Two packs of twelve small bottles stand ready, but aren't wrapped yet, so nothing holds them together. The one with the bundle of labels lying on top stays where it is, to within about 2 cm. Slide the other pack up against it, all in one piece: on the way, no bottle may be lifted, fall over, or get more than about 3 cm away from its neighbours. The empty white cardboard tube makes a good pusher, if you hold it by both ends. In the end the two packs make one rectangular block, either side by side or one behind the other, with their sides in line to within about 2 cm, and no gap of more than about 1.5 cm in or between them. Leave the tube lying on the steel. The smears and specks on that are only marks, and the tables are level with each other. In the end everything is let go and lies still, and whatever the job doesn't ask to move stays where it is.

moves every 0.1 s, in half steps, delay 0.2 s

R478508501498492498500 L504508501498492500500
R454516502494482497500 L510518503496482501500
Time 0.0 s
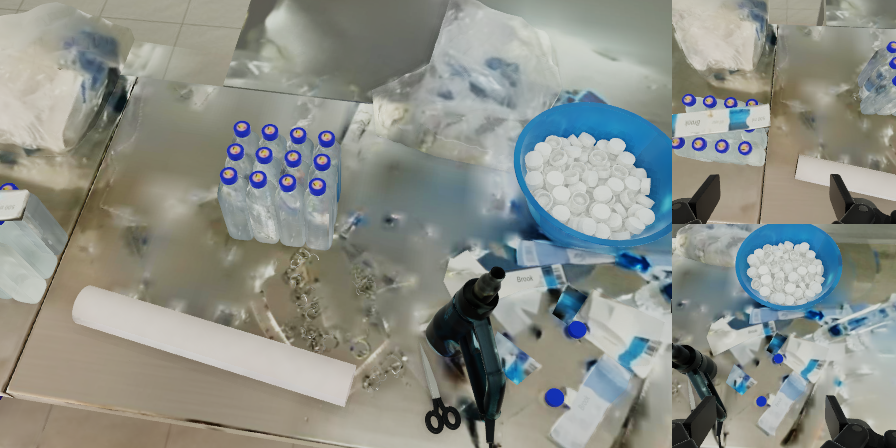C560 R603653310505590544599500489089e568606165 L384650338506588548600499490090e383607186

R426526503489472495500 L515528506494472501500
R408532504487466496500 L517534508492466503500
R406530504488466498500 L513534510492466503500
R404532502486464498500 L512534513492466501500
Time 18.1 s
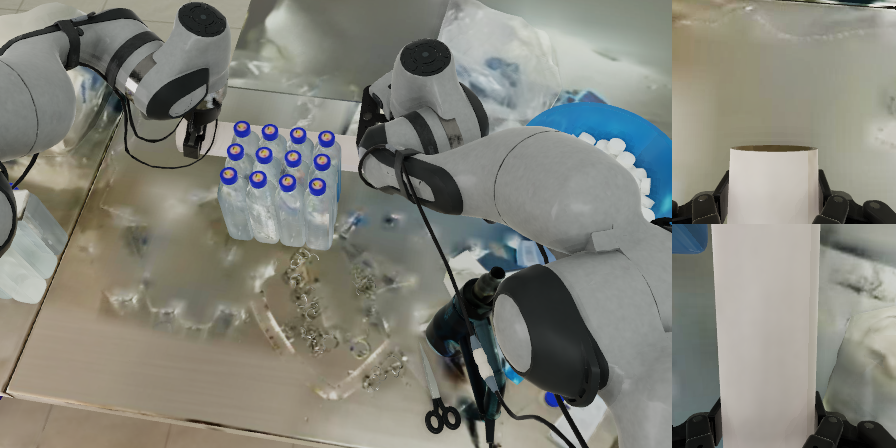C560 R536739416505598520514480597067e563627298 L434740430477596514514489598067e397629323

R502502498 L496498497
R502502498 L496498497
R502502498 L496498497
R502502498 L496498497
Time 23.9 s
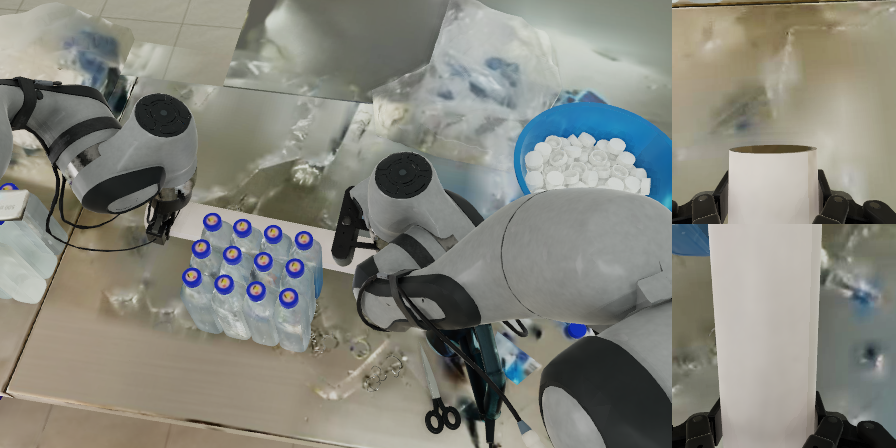C560 R527740363507599514522485597067e561598274 L426739385478597513523493597067e392598301

R509492495 L506506497494498501490
R509494495 L505508495494498501490
R509494495 L505508495494496501490
R507494493 L503506494494496501490
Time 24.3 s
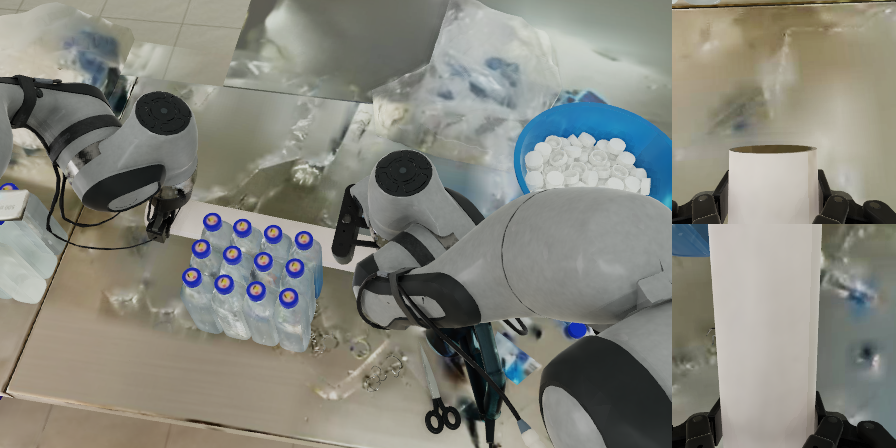C560 R528740363507599514522485596067e561598274 L427738385478597513523492597067e392598301

R503494494 L499506494494496501490
R501494494 L497506492494496501490
R501494494 L497506492494496501490
R501494494 L497506492494496501490
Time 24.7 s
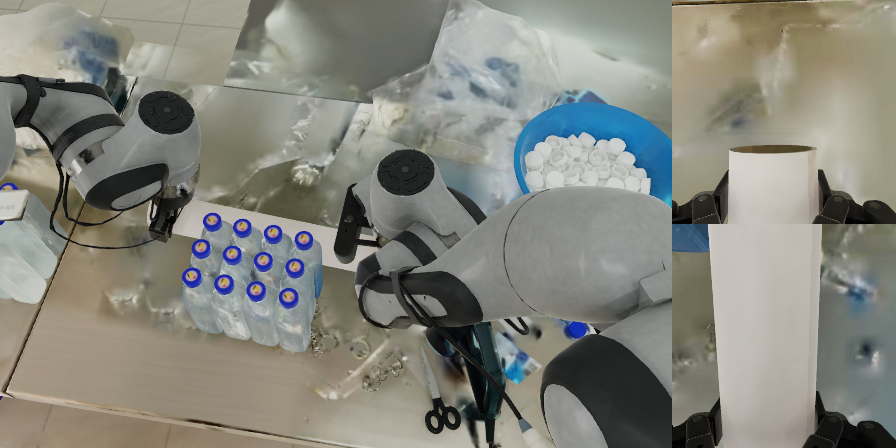C560 R528740363507599514522485596067e561598274 L427739386478597513524492597067e392598302

R501494494 L497506492494496501490
R501494494 L497506492494496501490
R501494494 L497504492494496501490
R501494494 L497504492494496501490
R501492494 L497504492494496501490
R507488491502508504490 L510500519496504501490
R515482488504516503490 L524494545500512500490
R514480486506518503490 L526494549500514500490
R518476480508524501490 L538492562502520500490
R516472470508528501490 L547490569502524498490
R518468463510532499490 L554490576504530498490
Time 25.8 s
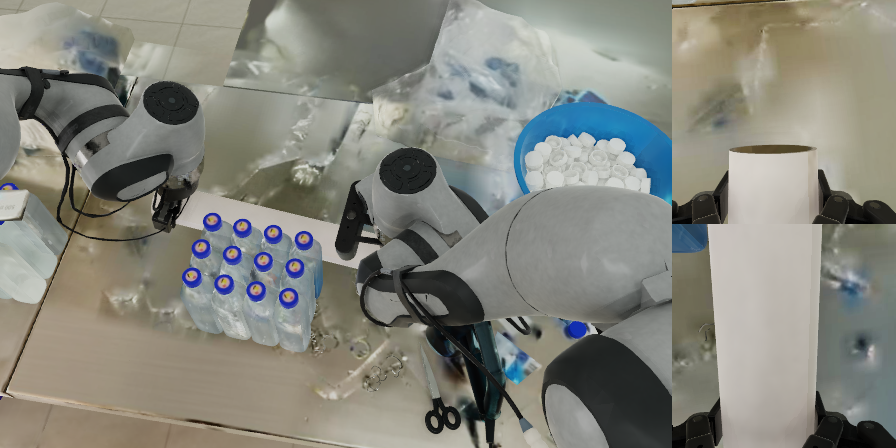C560 R529739364507599514526484595067e561598274 L430737391478597515528492596067e393600303

R514472464508526501490 L544494557502522500490
R509470461508528499490 L548494556502524500490
R507468457508530499490 L552494560502528500490
R504464451510534499490 L560490571504532499490
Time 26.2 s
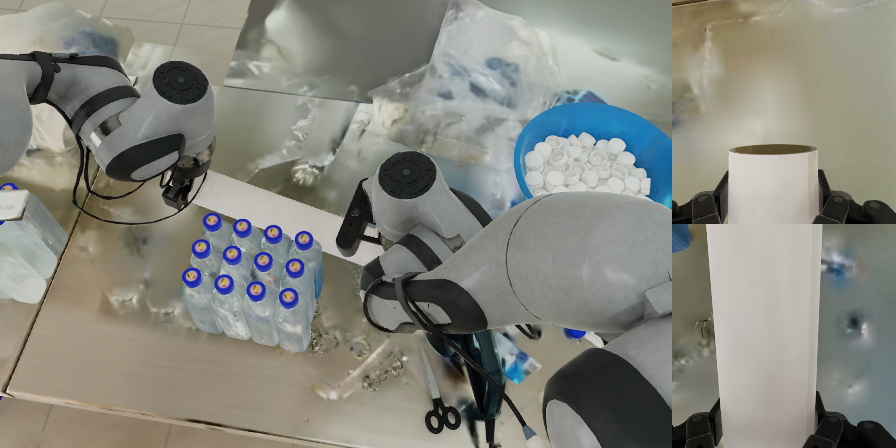C560 R531737362510598515538482591067e560596271 L436734401482596519539489591067e394603307

R501468458508528501490 L547496554502524500490
R498468456508528501490 L553496554502526500490
R496466452508532501490 L559496555502530500490
R493464448510536501490 L566494562502534498490
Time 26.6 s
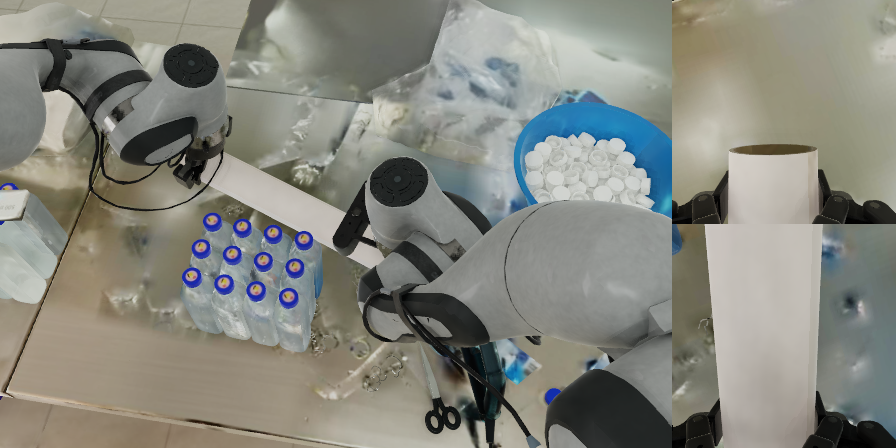C560 R532735359515598516549479584067e559594268 L442732410486596524551487585067e395607310

R489462445510538501490 L577492565502536498490
R485462443510540499490 L583494564502538498490
R483464446508538499490 L580496556502536498490
R479466444508538499490 L585498552500538498490
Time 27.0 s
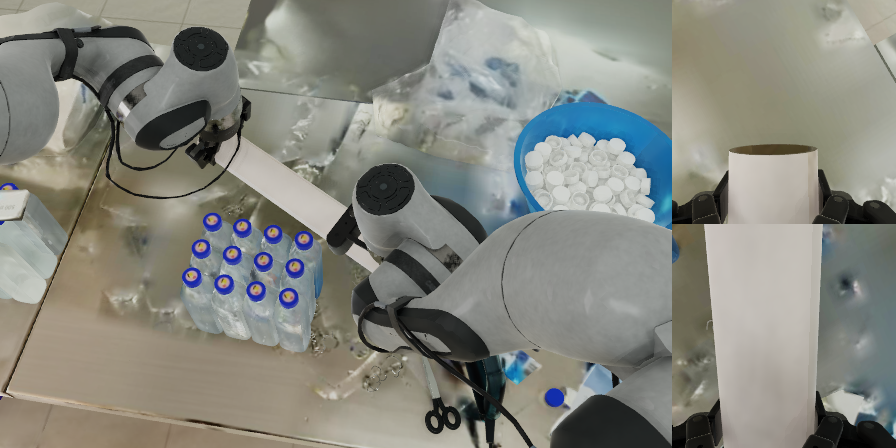C560 R531732354519597515562476575067e559592264 L450729419491596528564484575067e397612313

R477468443508540501490 L591500549500538498490
R477470446508536501490 L588500541500536498490
R477474443508538501490 L595504532498536498490
R474476437506538503490 L600508526496538501490
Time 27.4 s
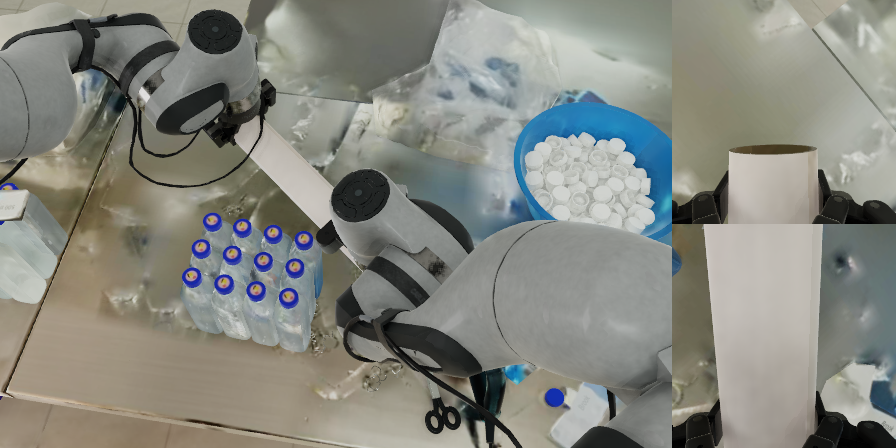C560 R528730349524596513574474562067e558590261 L461726427498595531576481562067e399618317

R474480437506538503490 L597512518494536501490
R473486429503538508490 L601518505492536503490
R470490423501538510490 L608524492493536505490
R469494417502538514490 L609528484491536507490
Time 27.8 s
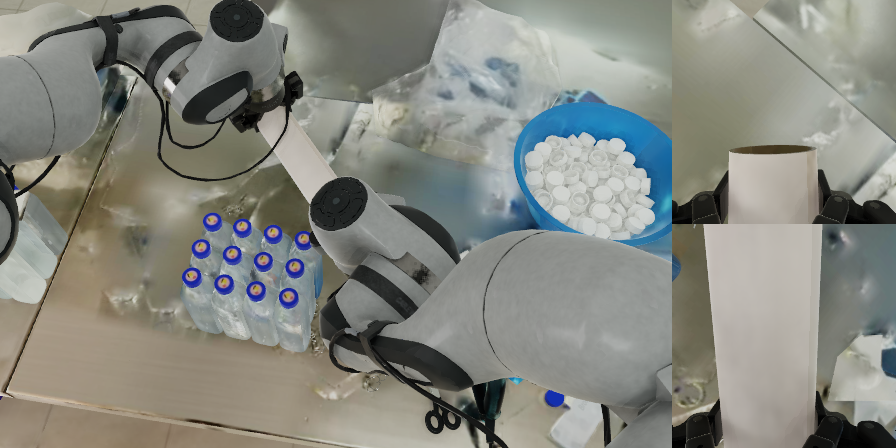C560 R526728343528596510583471547067e557589258 L473725432503595532586481547067e403625320

R466498412500538516490 L611532472491536509490
R464502408500538518490 L610534462491536511490
R462504404501538520490 L609538454489536511490
R466500426502528518490 L582530461491526509490
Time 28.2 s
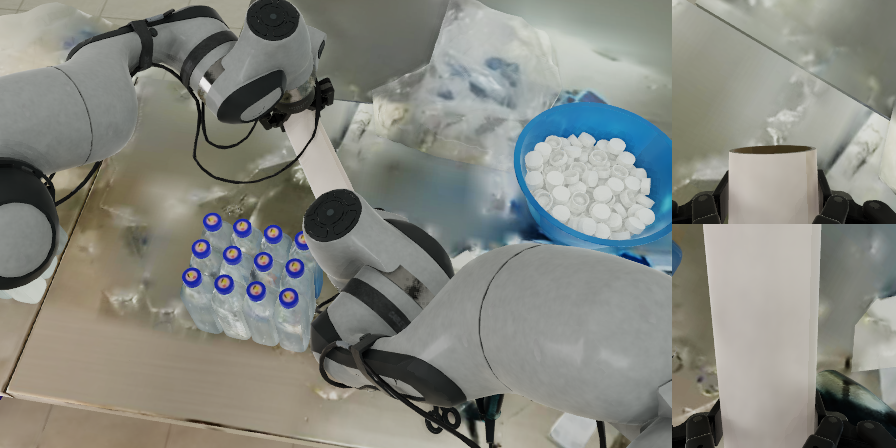C560 R523730334526596504591474533067e557589256 L486727431504595530594486532067e411632322

R460502426505528520490 L577532456493526509490
R452506423505530522490 L574534448493528511490
R443510415505534524490 L579536439494532515490
R434512410506538528490 L582538429494534517490
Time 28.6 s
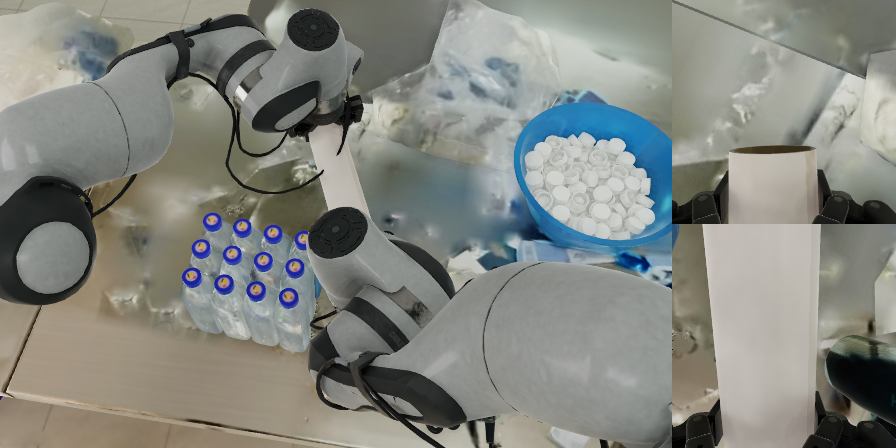C560 R521733325522597499595478521067e557587254 L497730426503596527598492519067e418637321

R430510408506538528490 L581538423496534519490
R431508414508536527490 L575536424498534518490
R425504417508536527490 L563532421500532518490
R424500423508532527490 L550528421500528518490
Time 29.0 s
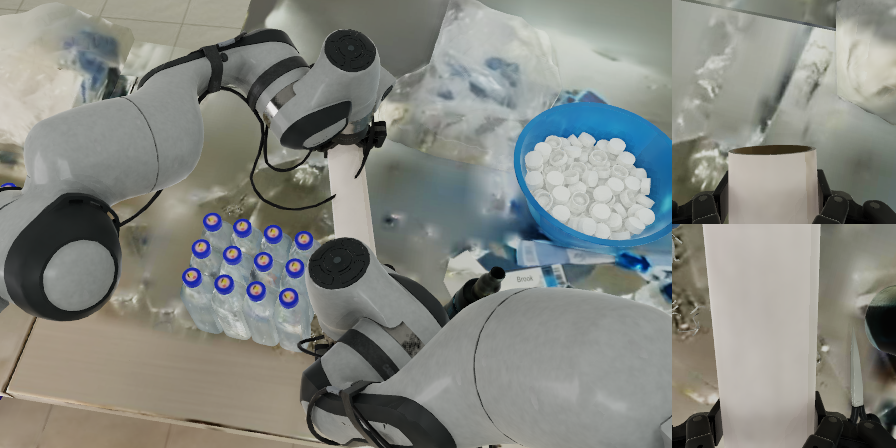C560 R514737314514599495599486505067e557587252 L506734417499597525600500503067e424640319

R426496429508530527490 L541526424500526518490
R433492436509526523490 L532522431502520516490
R441490445509520521490 L522516439502516512490
R448486452508516519490 L515508448504512512490
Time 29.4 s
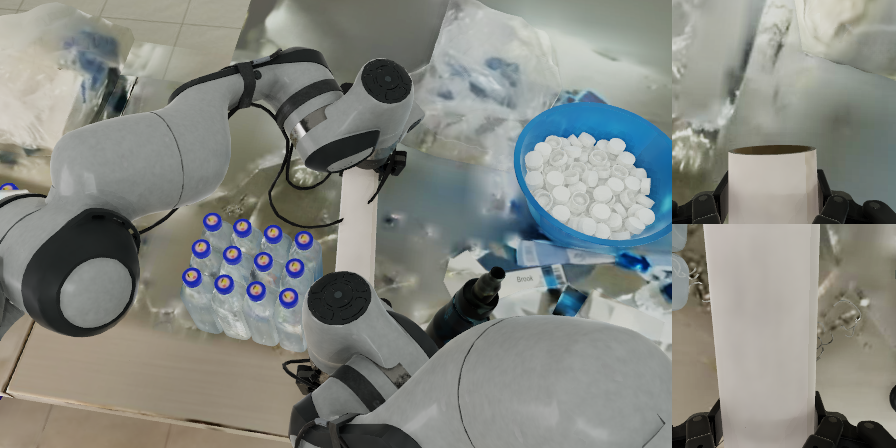C560 R505740305504600495599495491067e555587251 L513738408494597525599509489067e429640316

R452484458508514519490 L508504453503510510490
R459484463508512517490 L509500459503508508490
R463484466508512515490 L509500461503508506490
R468484468508510515490 L511500462503506506490
